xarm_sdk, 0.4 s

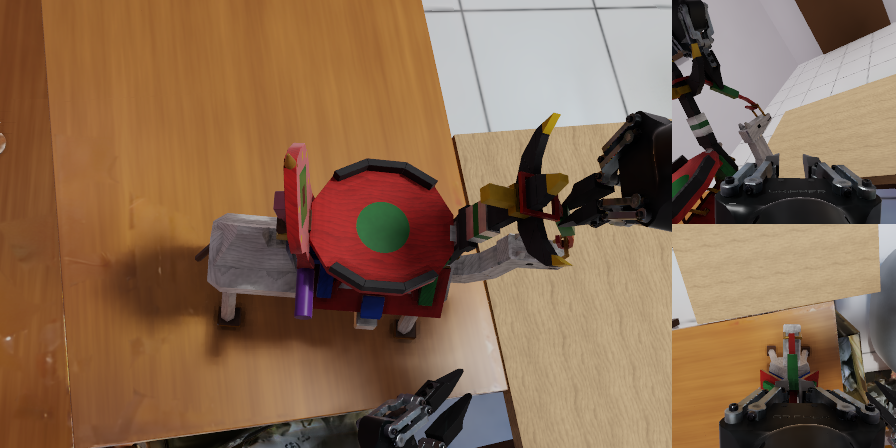R 514 -88 285, 2 23 -97, -100 10 0, 12. L 382 -3 192, 61 -73 -32, -74 -39 -55, 26. Camera 294 213 872, 34 -16 -93, -6 -99 14
right.set_servo_cartesian([513.7, -88.4, 285.4, -179.9, 13.3, -95.6])
right.set_gripper_position(96)
left.set_servo_cartesian([381.6, -3.3, 192.2, -120.0, -50.9, -115.7])
left.set_gripper_position(214)

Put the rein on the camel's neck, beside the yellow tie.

right.set_servo_cartesian([512.0, -87.6, 284.0, -179.9, 13.3, -95.6])
right.set_gripper_position(201)
left.set_servo_cartesian([381.8, -3.5, 192.1, -120.0, -51.0, -115.6])
left.set_gripper_position(221)
